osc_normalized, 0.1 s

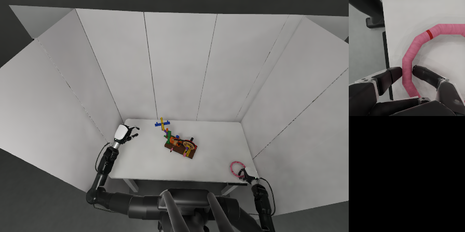R 256 -469 33, 3 29 -96, 99 -12 -1, 13, tips -7 133 175, -5 167 175, -9 119 109, -35 125 113, -59 129 105. L 465 308 332, 47 -66 -58, 60 -24 76, 27, tips 8 125 180, 8 175 178, 12 121 112, 39 124 115, 64 129 106. Camera -107 55 1200, 64 -1 -77, 1 -100 1

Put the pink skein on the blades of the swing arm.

[0.078, 0.009, 0.085, 0.058, -0.018, -0.010, 1.00, 0.000, 0.000, 0.000, 0.000, 0.000, 0.000, 0.000, 0.000, 0.000, 0.000, 0.000, 0.000, 0.000, 0.000, 0.000, 0.000, 0.000, 0.000, 0.000, 0.000, 0.000, 0.39, 0.000, 0.000, 0.000, 0.000, 0.000, 0.000, 0.000, 0.000, 0.000, 0.000, 0.000, 0.000, 0.000, 0.000, 0.000]
